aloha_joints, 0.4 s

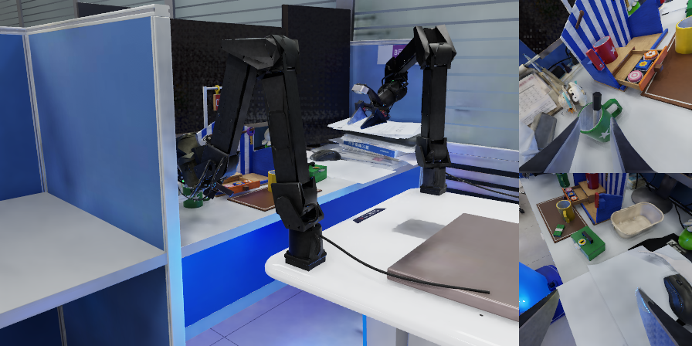R joints -40 90 68 -75 -54 -102, 285 -358 167, 43 66 -62, 84 -54 1, 87. L joints 8 98 28 45 46 51, 379 235 78, 72 -62 -31, -69 -55 -48, 34. Camera -442 910 365, 65 -71 -25, -74 -68 0
[0.146, 1.710, 0.486, 0.794, 0.810, 0.893, 0.39, -0.699, 1.574, 1.191, -1.315, -0.943, -1.785, 0.99]

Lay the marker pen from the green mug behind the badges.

[0.171, 1.724, 0.510, 0.766, 0.887, 0.957, 0.38, -0.699, 1.574, 1.191, -1.315, -0.943, -1.785, 1.00]
